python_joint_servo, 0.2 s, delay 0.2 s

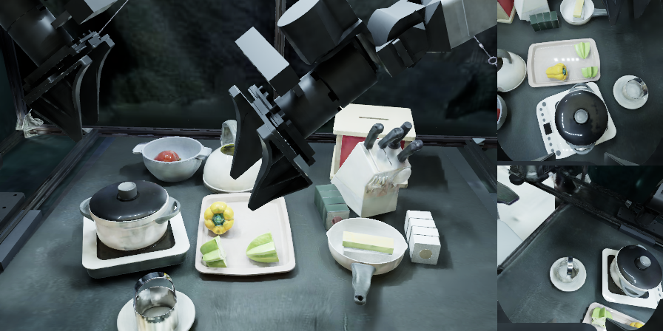R joints 11 106 83 -15 -7 -19, -89 32 174, -24 76 -60, 88 44 19, 58. L joints -3 53 59 -61 0 0, -2 269 212, 0 -58 -81, -100 1 -1, 57. Camera -599 -5 474, 88 6 -47, 7 -100 0
right.servo_j([0.186, 1.848, 1.455, -0.258, -0.114, -0.336])
right.gripper.move(0.058)
left.servo_j([-0.046, 0.922, 1.036, -1.063, -0.004, 0.001])
left.gripper.move(0.057)

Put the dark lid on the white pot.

finish()
